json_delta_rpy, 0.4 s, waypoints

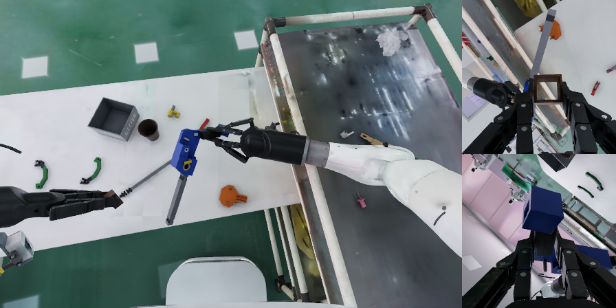R 380 20 254, 28 93 -23, -77 7 -63, 23. L 207 244 277, 15 -80 -58, 42 58 -70, 31. Camera 138 0 809, 32 -6 -95, -2 -100 5

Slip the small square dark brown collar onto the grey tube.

{"right": {"position": {"x": -3.8, "y": 5.0, "z": -35.0}, "rotation": {"roll": 5.5, "pitch": 22.2, "yaw": -14.2}, "grip": 0.00}, "left": {"position": {"x": -1.2, "y": -0.7, "z": -0.3}, "rotation": {"roll": -0.1, "pitch": 0.2, "yaw": -0.1}, "grip": 0.00}}
